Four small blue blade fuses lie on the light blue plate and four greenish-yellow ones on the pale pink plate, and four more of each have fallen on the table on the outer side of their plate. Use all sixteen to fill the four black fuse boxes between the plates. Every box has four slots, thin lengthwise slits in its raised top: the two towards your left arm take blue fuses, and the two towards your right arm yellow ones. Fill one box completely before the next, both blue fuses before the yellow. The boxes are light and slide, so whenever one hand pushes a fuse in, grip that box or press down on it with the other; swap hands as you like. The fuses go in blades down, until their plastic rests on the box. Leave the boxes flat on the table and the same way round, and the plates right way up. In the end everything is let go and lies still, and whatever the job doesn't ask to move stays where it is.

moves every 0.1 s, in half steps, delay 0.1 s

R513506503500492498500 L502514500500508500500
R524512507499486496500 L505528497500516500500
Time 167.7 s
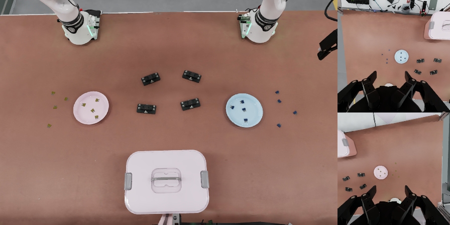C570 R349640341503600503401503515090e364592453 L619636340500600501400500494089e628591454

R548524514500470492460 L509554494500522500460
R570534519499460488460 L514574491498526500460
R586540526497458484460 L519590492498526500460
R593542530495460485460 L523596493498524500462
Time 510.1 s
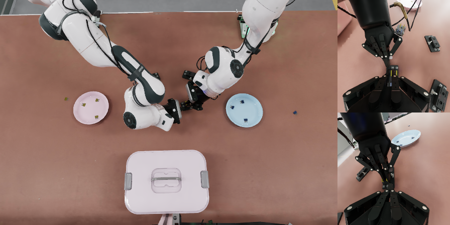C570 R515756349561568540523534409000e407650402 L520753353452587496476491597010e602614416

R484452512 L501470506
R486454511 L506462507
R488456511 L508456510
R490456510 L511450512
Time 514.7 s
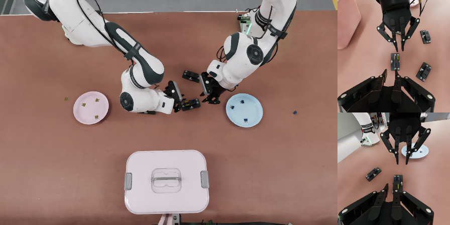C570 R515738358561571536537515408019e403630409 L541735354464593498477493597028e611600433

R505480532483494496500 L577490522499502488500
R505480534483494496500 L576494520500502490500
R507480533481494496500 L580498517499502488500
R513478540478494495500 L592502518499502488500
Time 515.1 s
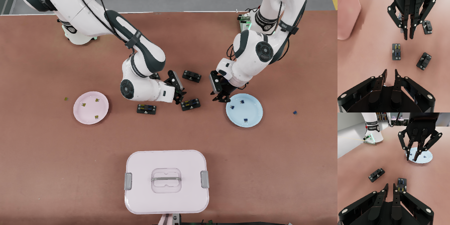C570 R516735364561572533541507409019e402625413 L551735355469595498477494597028e614598436

R511480530483496498500 L573500516500502490500
R512478534483494498500 L575504516500502490500
R512478536481494496500 L578508517500502490500
R515476542478492495500 L588512517499502488500
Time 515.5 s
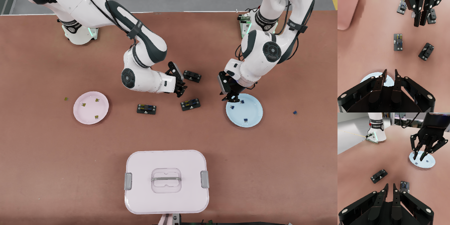C570 R517733370561574530545500411019e401620417 L563737356475597499477495597028e617597438

R513482532483494496500 L567508516498502490500
R514480534481494498500 L569512515498502490500
R516478533479494497500 L569518513498504490500
R519478539476492495500 L579526513497504488500
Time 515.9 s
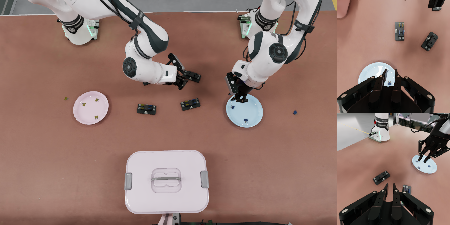C570 R518731376560575527549492413019e401616421 L574740357481598500478496597028e618596438

R520476543476490495500 L576534510497502486500
R517478539476490495500 L565536508497502486500
R517480529479492497500 L548538506497502488500
R515482519483496496500 L531534501496502491500
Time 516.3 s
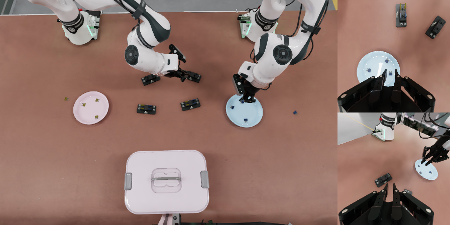C570 R520729384560577523554482418019e401613425 L586745358488599501479497598028e620597437

R513484513483496496500 L520534498496502493500
R514484509483496496500 L514534497498502492500
R514484507485494495500 L508532498498502492500
R515484505485496497500 L505530495496504493500
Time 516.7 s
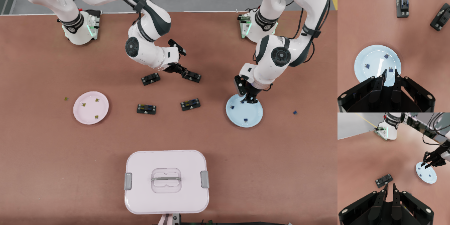C570 R520728387560578520557476422019e401611427 L591749359493600501479497598028e620597435

R515484505487496497500 L501528494496504493500
R516484500489498496500 L496520493497502495500
R517484502485494495500 L494520493
R517484502478492495500 L492522490497502497500
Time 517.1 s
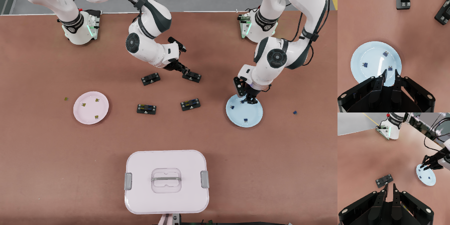C570 R520728389560578517560471426019e401610428 L592752360498600502480498598028e619599433

R516484500479492497500 L491520488
R515486501485496497500 L491516488
R514484497491498498500 L489512486
R513484493495500497500 L491510488
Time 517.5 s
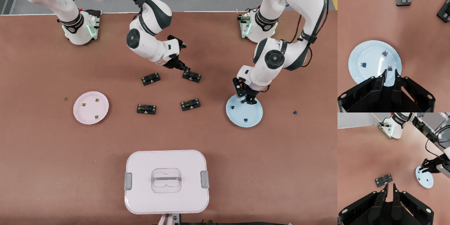C570 R521728390560579514563465430019e401610429 L593753360499600502480498598028e618599432

R514484491 L491508488
R514486491 L491506488
R514486491 L489506488
R514486491 L489506488
R514486491 L489506488
R515486493 L489506488
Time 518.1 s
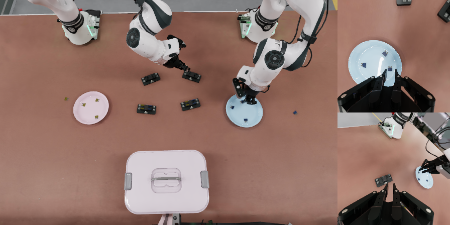C570 R521727390560579514563465431019e401609430 L593753360499600502480498598028e618599431

R513490493 L489506488
R513492495 L492508490
R512496497 L494506493
R512498497 L497504497
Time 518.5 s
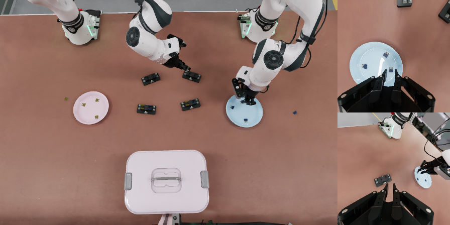C570 R521726389560579513563464431019e401609430 L591754359499600501481499598028e617600431

R512498497
R512498497
R512498497
R512498497
R512498497
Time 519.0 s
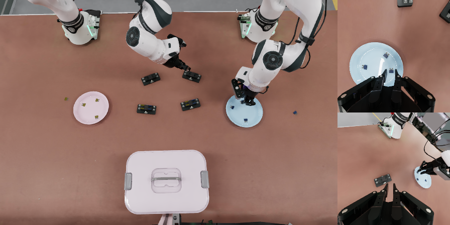C570 R521726389560579513562464431019e401609430 L591754359499600501481499598028e617600430

R509498496
R505502495
R503504495
R501506496
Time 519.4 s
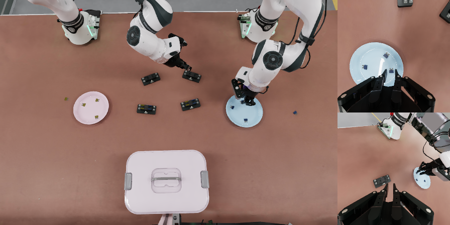C570 R522726389561578513562463431019e401609430 L591754358499600501481499598028e617600430

R501506496
R502506498
R502506498
R502506498
R502506498
R502506498
R502504498
R504504499
R504504499
R504504499
R504504499 L500510500
R504504499 L500516500
R504504499 L500520500
R504504501 L500524502
R502504500 L500526502
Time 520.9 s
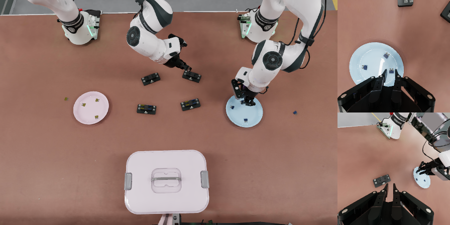C570 R522726389561578513562463431019e401609430 L591755358499600500481500598028e617601429

L500524502
L500520500
L498516500
L498512498
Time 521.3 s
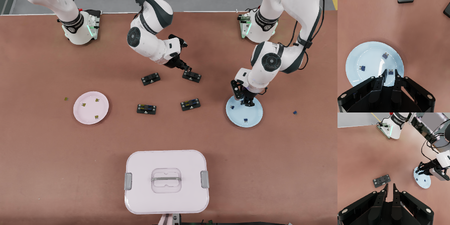C570 R522726389561578513562463430019e401610430 L591758359499600500481499598028e616601428

L498510498
L498510498
L498510498
L498510498
L498510498
L498510498
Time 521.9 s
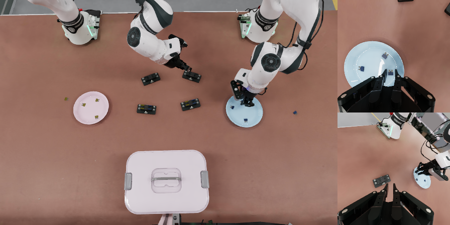C570 R523726389561578513562463431019e401610430 L591759359499600500481500598028e616602427

L498510498
L497508497
L498506498
L498504498
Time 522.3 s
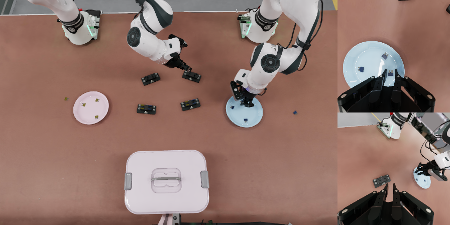C570 R523726389561578513562463431019e401610430 L591760359499600500481500598028e615602426

L498504500
hold
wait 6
L500502502500500498472
L500500502500500498472
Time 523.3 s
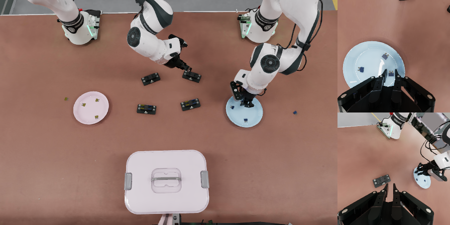C570 R523726389561578513562463431019e401610430 L591760358499600500481500598028e615603426

L500500500500500498473
L504498499500500498484
L504498499500500498484
L504498499500500498484
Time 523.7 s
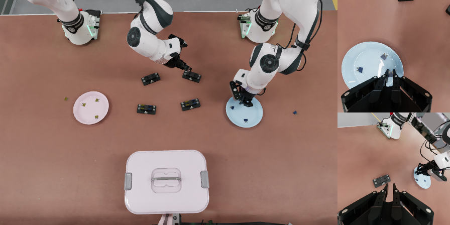C570 R522726389561578513562463431019e401610430 L591760359499600501480499598016e615602426

L503492497
L503484497
L502472500505492503490
L500460500508482506490
L495442503515468511490
L487428507520458514490
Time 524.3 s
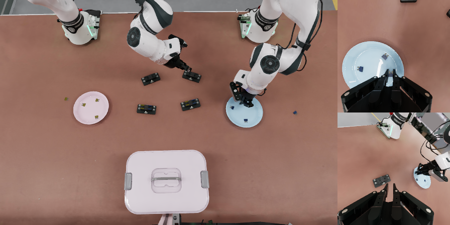C570 R522726389561578513562463431019e401610430 L591758358498600503473496596016e616602427

L478416513522454516490
L469410517522452516490
L458414522524452515490
L450420525526452515490
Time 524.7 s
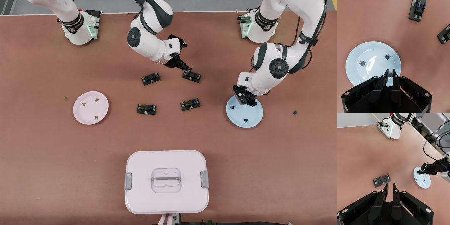C570 R522726389561578513562463431019e401610430 L588751359491599512455486588016e618600429

L445428527528452514490
L443434527528452514490
L438442526530452514490
L436446527531454511490
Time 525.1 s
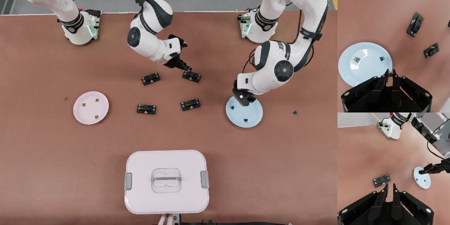C570 R522726389561578513562463431019e401610430 L579743363481596523434471569016e618599432

L432450527531454511490
L430454526533454509490
L428460524535454509490
L427466522535456509490
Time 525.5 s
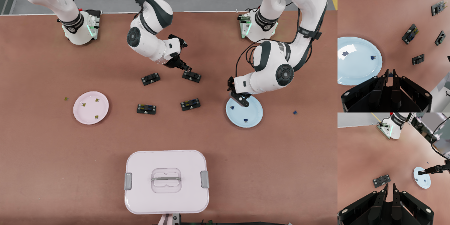C570 R522726389561578513562463431019e401610430 L571738366474592531422461549016e618599432

L425472521536456506490
L425476521538458506490
L423478521540458505490
L420478520540460505490
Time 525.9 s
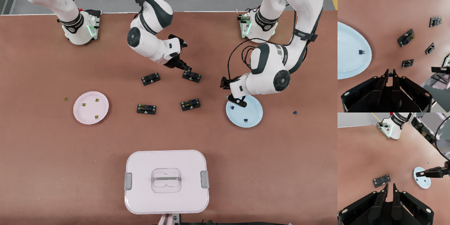C570 R522726389561578513562463431019e401610430 L561736371465584541413454520016e616601429

L420480520540460503490
L418480520541462501490
L419480522541462501490
L419480522543464501490
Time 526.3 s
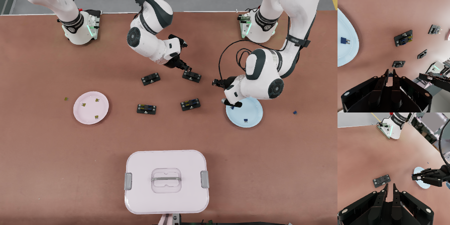C570 R522726389561578513562463431019e401610430 L552735374459577548411455496016e614603425

L419482522543464501490
L421482522545466498490
L420482520545466498490
L420482520547468498490
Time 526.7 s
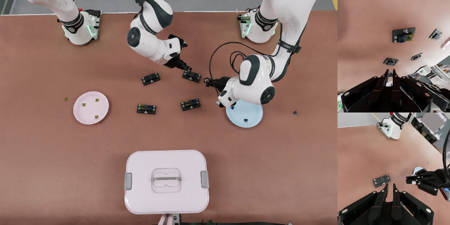C570 R522726389561578513562463431019e401610430 L542735379452568555412462471016e612607420

L422484519545470498490
L428484518542474497490
L441484513534478498490
L449482509533480499490
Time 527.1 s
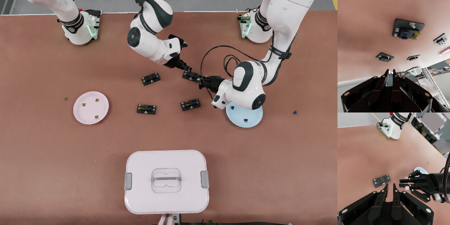C570 R522726389561578513562463431019e401610430 L533736383447558562416475451016e609612416

L455480508531482499490
L461478507529484500490
L466478504523486503490
L468478503523486503490
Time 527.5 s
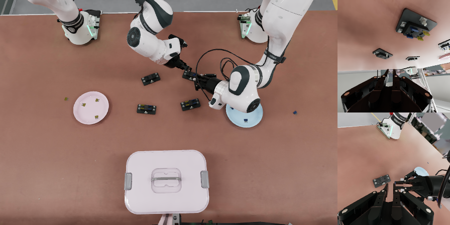C570 R522726389561578513562463431019e401610430 L528737386444551565420488441016e607615412

L468476503527484500490
L468476503531484499490
L471476500529486500490
L473478500527486502490
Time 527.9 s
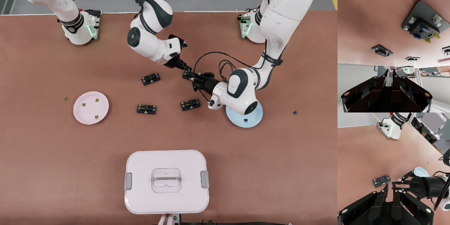C570 R522726389561578513562463431019e401610430 L526737387442545568423497436016e607617410

L478478495517490504490
L482476492512492506490
L485472489506494507490
L487468489504494509490
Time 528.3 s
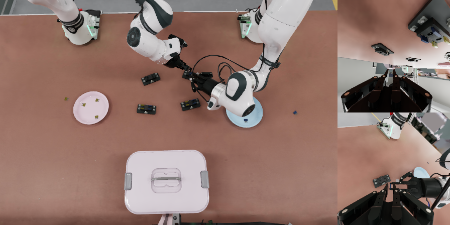C570 R522726389561578513562463431019e401610430 L525738388441542569425505434016e606620408

L488468490504494509490
L488468490502496510490
L488470490502496510490
L488470490502496510490
L488470492502496510490
L488470492502496510490
L488470492502496510490
L488470492502496510490
L488470492502496510490
L492474492502496508490
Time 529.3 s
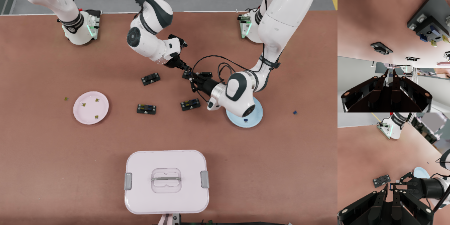C570 R522726389561578513562463431019e401610430 L524737388440540569426505433016e606620408

L497482495
L500488498
L500492500
L500494502
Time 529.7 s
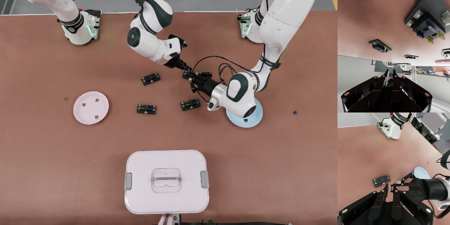C570 R522726389561578513562463431019e401610430 L523735387438538569427504432016e607620408

L500494502
L500494502
L500494502
L500494502
L500494502
L500494502
L502496502
L502496502
L503498503
L503498503
L503500503
L503500503
R503506497 L503500503
R505510495 L503500503
R508514492 L503500503
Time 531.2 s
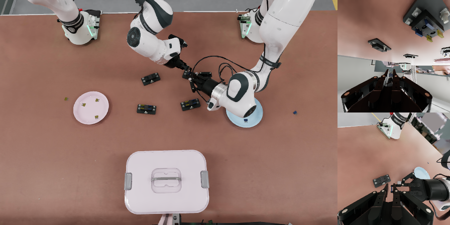C570 R522726389561578513562463431019e401610430 L523734387438538569427503432016e607620408

R508512492 L503500503
R512514489 L503500503
R515514486 L503500503
R515512484 L503500503
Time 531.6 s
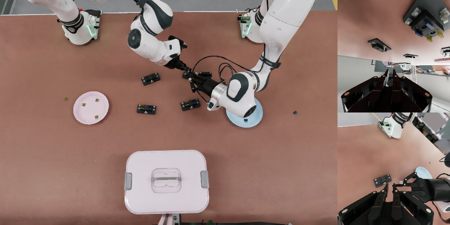C570 R522729389560579514563464431019e402610429 L523734387438538569427503432016e607620408

R515508484 L503500503
R515506484
R513502485
R513502485
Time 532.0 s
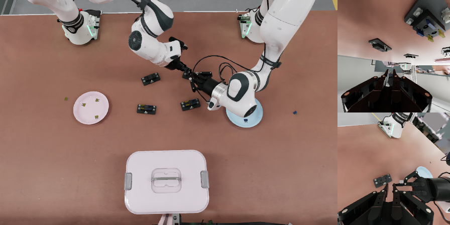C570 R523730389560579514563465431019e402612428 L523734387438538569427503432016e607619408

R511502485
R511502485
R511502485
R511502485
R511502485
R511502487
R508502490
R505502497
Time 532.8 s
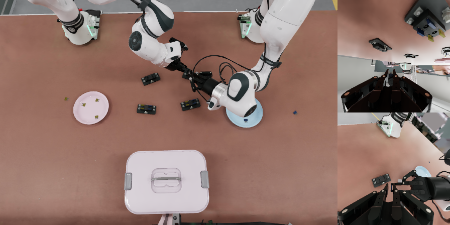C570 R523730387561578513562464430019e403612427 L523734387438538569427503432016e607619408

hold
hold
hold
R502498502498500500482
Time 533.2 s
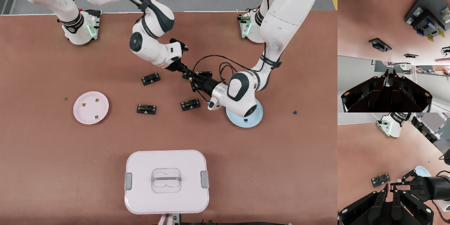C570 R524730387561578513562464430019e403613427 L523734387438538569427503432016e607619408

R502498502498500500482
R502500502498500500483
hold
hold
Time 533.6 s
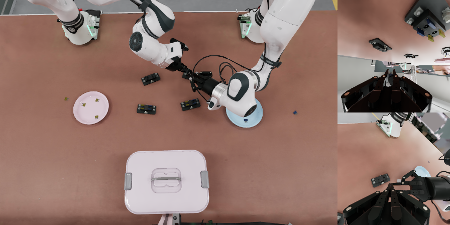C570 R524730387561578513562463431004e403613427 L523734387438538569427503432016e607619408

hold
hold
hold
hold
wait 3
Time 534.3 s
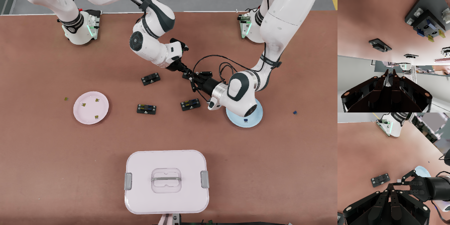C570 R524730387561579512562463431004e403613427 L523734387438538568427503432016e607619408

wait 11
L498498498500500500514
L498498498500500500513
L498498498500500500513
L500500500500500500506
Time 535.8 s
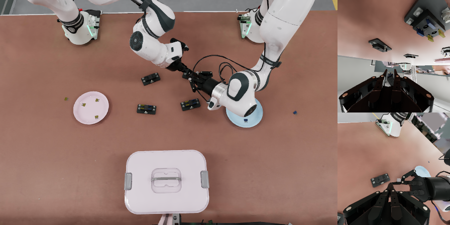C570 R525730387561578512562463430004e403613427 L522734387438538568427502432029e607619408

R497500503 L506502499
R494502501 L507502496
R494502501 L509502496
R494502501 L509502496
R494502501 L509502496
R494502501 L509502496
R494502501 L509502496
R493498504 L516506488
R491494504 L522510481
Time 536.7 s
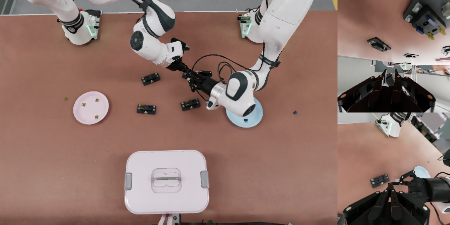C570 R525730387561578512561463430004e404613427 L522734387438538569426502432029e606619409

R480496504503500503497 L522510481495500503500
R468496505505504505497 L521508483488504509500
R447498510510508508497 L513508483475508516500
R427498514513512511497 L506508482462512523500
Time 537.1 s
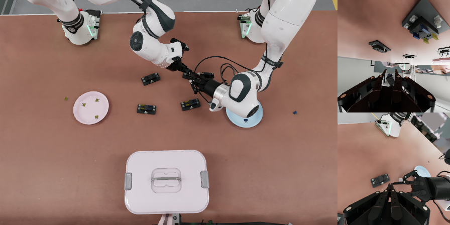C570 R524730387560579512561464429004e403612427 L524734385436539567427500431029e607619408

R406498521513514513497 L493510489456512524500
R391498526513516513497 L481510498454512525500
R405496525510512510497 L481508508464510520500
R402498530512512510497 L477508517463510519471
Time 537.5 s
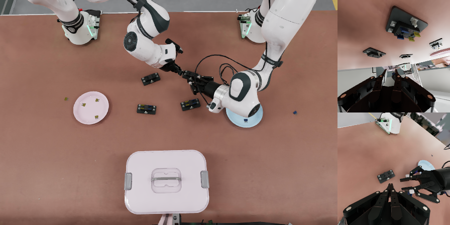C570 R514732388557581513558472424004e400609430 L523736381435544562425479437029e607618409

R401500534512512510497 L476510522463510519471
R411502532512512508497 L478510521465510518472
R405506536510514510497 L477510524463510519487
R404508536510514510497 L474512522461510519500
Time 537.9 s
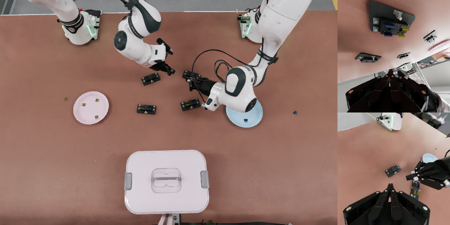C570 R502734390554583515555479419004e396605433 L518737382434547558425463445000e607617411

R412506536510512508497 L478510521465510516500
R410512537510512508497 L479512523463512517500
R408516537510514510497 L476512522461512517500
R421514532510512508497 L480510521464510514500
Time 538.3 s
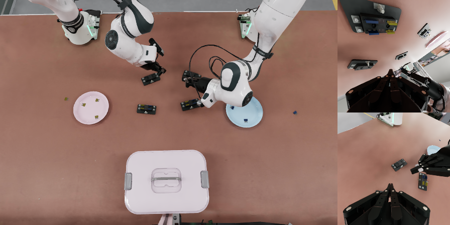C570 R489739394550585516550486415004e392602436 L513739384431551552427447457000e605615413

R425522533510512508497 L477510524460512515500
R431528532512516510497 L473512525454514516500
R445534527513518511497 L469512525449518520500
R458536522513520511497 L465514528447518518500
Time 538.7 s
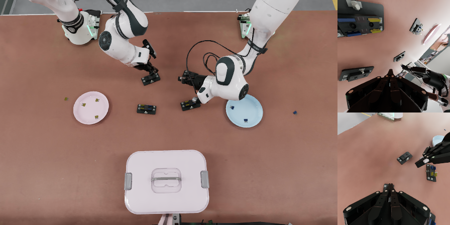C570 R479744398547587518545494411004e391601437 L508741385430555545431434472000e603614415

R474530514508516510497 L465514528447520518500
R487526507506512509497 L467516528446520516500
R495520503503508505497 L467516528446520516500
R498518500501504506497 L469516525446522516500
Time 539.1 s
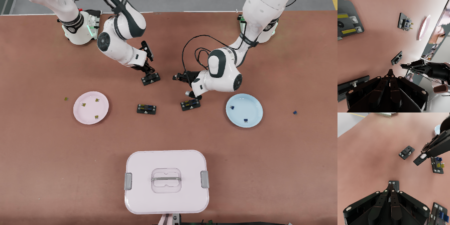C570 R476747399545587519538500408004e391601437 L501744388428559536436423496000e601613418

R498514500 L469516525446522514500
R500512500 L468518523445522512500
R500512500 L466520522445522512500
R500512500 L464522522445522510500
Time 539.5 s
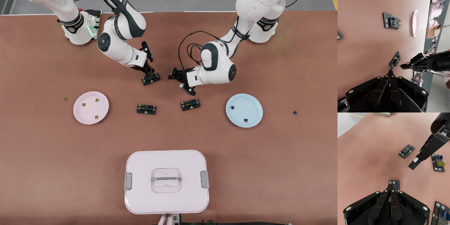C570 R476747400545588519537501407004e391601437 L496745390426561528441421518000e598613419

R500512498 L464526520445524510500
R500512498 L462530521446524508500
R500512498 L463534517448524507500
R500512500 L461532511450522507500
